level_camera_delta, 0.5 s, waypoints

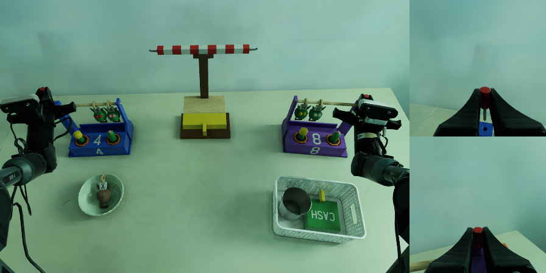R 440 574 509, 28 0 96, 96 0 -28, 12. L -450 537 513, -25 -2 97, 97 0 25, 12. Camera 766, -1 83 56, 100 2 0

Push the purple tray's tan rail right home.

R500496500501500500488 L501510499499500500493
